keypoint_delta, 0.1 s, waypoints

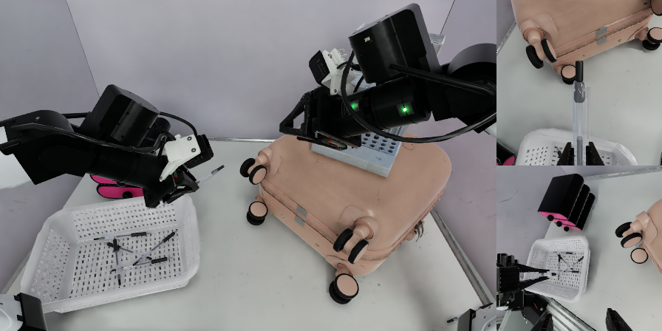R 83 270 403, -63 59 50, 77 53 35, 39. L -100 391 395, 60 70 40, 37 20 -91, 8. Camera 685, 1 65 76, 100 -2 0

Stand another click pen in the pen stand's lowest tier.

R481491489490490493493502494 L548461497526463514527474498
